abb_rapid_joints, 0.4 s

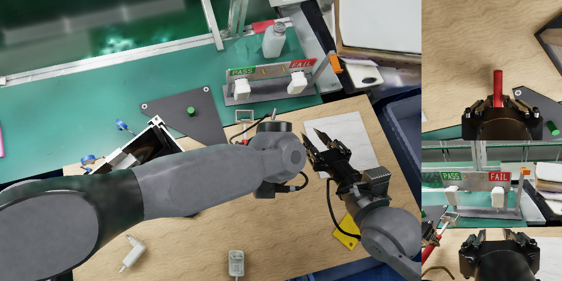R joints -139 -41 86 105 102 -2 21, 640 -82 97, 75 43 -50, 50 -87 0, 35. L joints 131 74 -86 -84 1 -10 62, 580 70 30, 28 13 -95, -25 97 6, 18. Camera 363 114 768, 28 7 -96, 23 -97 0
T_ROB_R: MoveAbsJ [-139.0,-40.5,86.2,104.6,102.1,-2.3,20.7], vmax, fine, tool0;
T_ROB_R: g_MoveTo 34.9;
T_ROB_L: MoveAbsJ [130.8,73.8,-85.6,-83.8,0.8,-9.7,62.3], vmax, fine, tool0;
T_ROB_L: g_MoveTo 17.9;

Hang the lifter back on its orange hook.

T_ROB_R: g_MoveTo 35.8;
T_ROB_L: MoveAbsJ [125.5,72.8,-82.3,-95.2,12.6,-12.6,60.9], vmax, fine, tool0;
T_ROB_L: g_MoveTo 0.0;
